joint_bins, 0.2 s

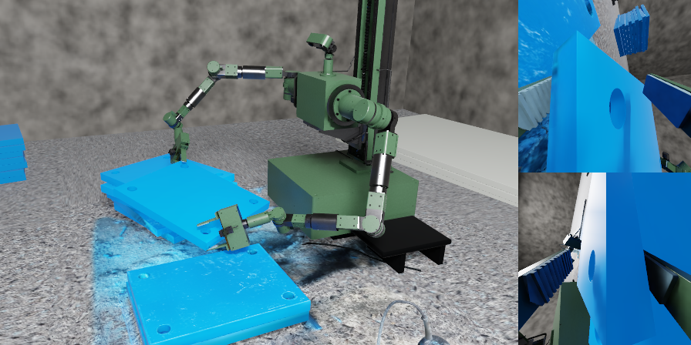R joints 2 67 -61 -53 39 -60 122, 599 -281 265, 14 89 -43, 31 -46 -84, 74. L joints 67 64 -38 -86 28 25 -142, 618 264 167, 89 -31 -32, 21 -35 91, 86. Camera 938 1742 965, -32 -88 -34, -94 34 0

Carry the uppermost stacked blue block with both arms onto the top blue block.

126 129 130 130 128 127 128 219 128 128 128 128 128 128 128 255
